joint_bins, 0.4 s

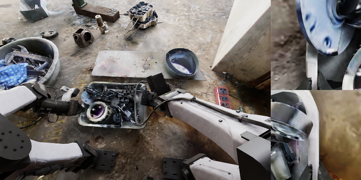R joints 29 89 41 -12 -8 34, 286 -15 25, 35 35 -87, 2 -93 -36, 7. L joints 45 91 46 -51 24 41, 202 303 25, 22 -37 -90, 4 -92 38, 7. Camera 58 -7 557, 46 9 -88, 10 -99 -5

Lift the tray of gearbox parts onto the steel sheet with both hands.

129 127 128 129 128 129 0 128 128 128 128 127 127 0
